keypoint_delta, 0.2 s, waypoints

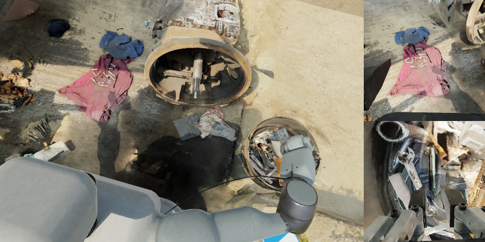R 428 1276 133, -11 99 0, 93 10 34, 19. L -584 844 324, 48 59 65, 81 0 -59, 101. Camera 1389, 0 97 24, 100 0 0

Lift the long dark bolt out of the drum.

R502509500504501503496500499
